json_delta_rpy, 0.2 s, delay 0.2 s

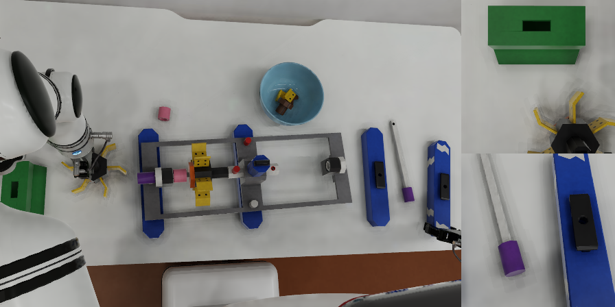R 169 -450 30, 33 -6 -94, -18 -98 0, 56. L 326 330 113, 0 2 -100, 100 0 0, 36. Camera 153 197 892, 23 -17 -96, -5 -98 17

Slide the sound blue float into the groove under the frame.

{"right": {"position": {"x": -2.2, "y": 21.3, "z": 7.2}, "rotation": {"roll": 0.3, "pitch": -0.2, "yaw": 0.6}, "grip": 1.00}}
